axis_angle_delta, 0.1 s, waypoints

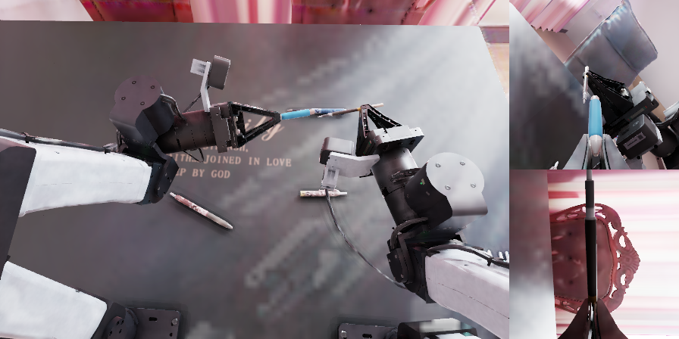R 348 -161 162, 96 26 -7, 7 1 100, 3. L 321 -6 179, 24 -97 -1, -63 -17 75, 9. Camera 59 -11 557, 41 6 -91, 7 -100 -3

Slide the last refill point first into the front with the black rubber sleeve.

right position: 0.1 0.0 1.4; rotation: 0.14 -0.98 -0.16 2.7; gripper: 0.0
left position: 0.0 0.0 0.0; rotation: -0.07 -0.29 -0.95 0.4; gripper: 0.0
